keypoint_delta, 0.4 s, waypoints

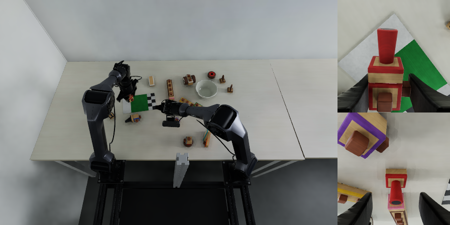R 11 871 505, 3 87 49, -100 0 6, 53. L -231 866 579, -2 100 0, 54 1 84, 42. Camera 934, 0 88 48, 100 0 0

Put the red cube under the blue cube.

R500545527506500499497500501 L500500500477500465523501535
